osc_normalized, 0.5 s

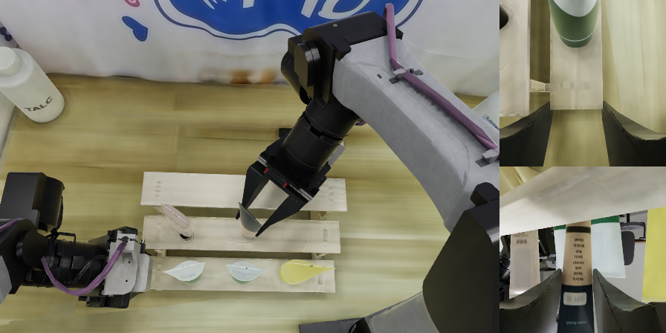R 183 -60 163, -47 46 -75, -71 -70 2, 30. L 137 105 41, -11 -79 -61, -99 13 2, 48. Camera 89 -10 658, 31 -10 -95, -10 -99 7

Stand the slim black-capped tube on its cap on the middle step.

[0.002, -0.002, -0.001, 0.005, 0.005, 0.008, 0.77, 0.000, 0.000, 0.000, 0.000, 0.000, 0.000, 0.17]
